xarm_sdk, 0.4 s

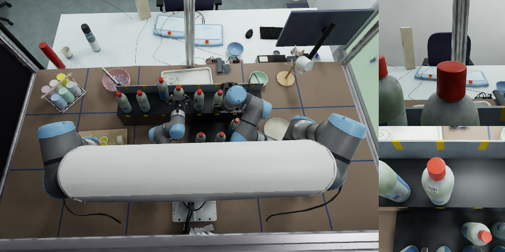R 410 -182 374, 26 0 -97, -1 -100 -1, 58. L 560 70 307, 94 -2 -34, -3 -100 0, 58. Camera -149 16 1496, 39 0 -92, -3 -100 -1
right.set_servo_cartesian([409.8, -182.4, 374.4, -179.7, -14.9, -0.7])
right.set_gripper_position(558)
left.set_servo_cartesian([559.7, 69.7, 307.3, -179.5, -69.9, -1.9])
left.set_gripper_position(566)

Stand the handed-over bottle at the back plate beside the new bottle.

right.set_servo_cartesian([405.3, -267.6, 267.2, -179.9, -14.8, -0.7])
right.set_gripper_position(565)
left.set_servo_cartesian([616.5, 64.0, 307.1, -179.9, -69.9, -0.6])
left.set_gripper_position(184)
